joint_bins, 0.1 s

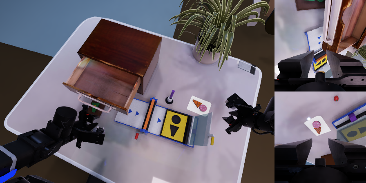R joints -16 128 100 -44 -23 -64, 487 -332 169, 28 32 -91, -78 62 -2, 38. L joints -12 73 19 10 10 81, 287 188 198, 58 -26 -77, 79 -2 61, 32. Camera 225 -25 803, 36 14 -92, 32 -95 -2

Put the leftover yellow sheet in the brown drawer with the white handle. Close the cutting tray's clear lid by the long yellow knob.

130 110 114 125 134 153 84 117 142 144 117 130 117 89
